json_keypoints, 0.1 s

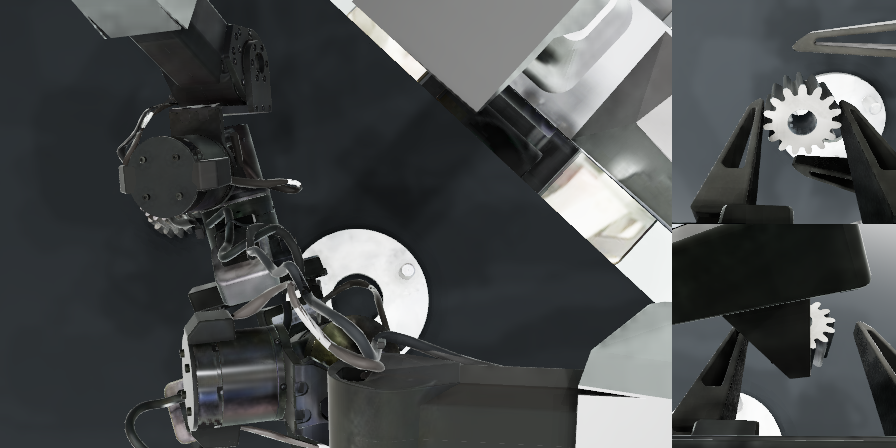R 371 56 135, 49 86 -16, 87 -50 0, 63. L 371 65 136, 22 -13 -97, -50 -86 0, 42. Camera 336 82 855, -11 -11 -99, -69 72 0
{"right": {"points": [311.5, -46.3, 154.9, 334.8, 76.9, 135.5, 406.4, 35.6, 135.3]}, "left": {"points": [344.7, 80.7, 251.6, 355.8, 38.0, 135.8, 387.0, 91.4, 135.6]}}

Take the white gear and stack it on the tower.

{"right": {"points": [314.5, -38.4, 151.2, 337.2, 84.6, 129.5, 409.4, 43.1, 129.1]}, "left": {"points": [344.5, 80.7, 251.5, 366.3, 56.1, 135.7, 376.4, 73.4, 135.6]}}
